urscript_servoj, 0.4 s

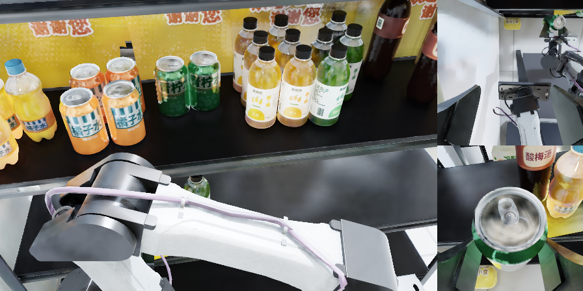R joints 73 167 62 70 69 41, 261 94 -180, 98 0 -20, -3 -99 -15, 65. L joints 17 71 101 -93 7 14, 188 276 311, 46 1 -89, 2 -100 0, 87. Camera -164 -32 486, 72 -11 -69, -16 -99 0
servoj([1.2661, 2.9114, 1.0887, 1.2251, 1.2098, 0.7189]) # right
rq_move(65) # right
servoj([0.3046, 1.2342, 1.7549, -1.6290, 0.1248, 0.2506]) # left
rq_move(0) # left

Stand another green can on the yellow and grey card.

servoj([1.2271, 2.9870, 1.1245, 1.1539, 1.2373, 0.7070]) # right
rq_move(187) # right
